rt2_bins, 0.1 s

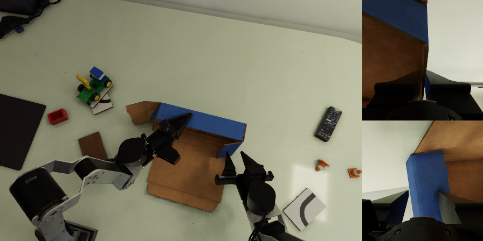R 336 -118 77, 83 36 -43, -32 93 17, 44. L 393 42 160, 82 -57 2, -1 3 100, 3. Camera 155 0 771, 34 9 -94, 24 -97 -1

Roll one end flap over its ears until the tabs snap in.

0 131 129 128 127 129 125 122 128 128 128 128 128 127 255
